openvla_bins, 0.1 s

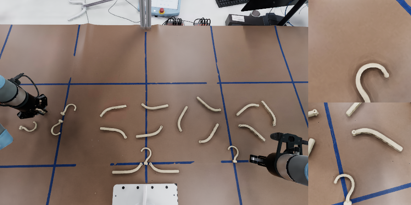R 402 227 664, 2 21 98, 97 22 -7, 31. L -527 43 798, -3 35 93, 66 -69 28, 17. Camera 798, 2 -36 -93

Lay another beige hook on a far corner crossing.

128 128 128 128 128 128 90 135 111 124 128 129 131 0
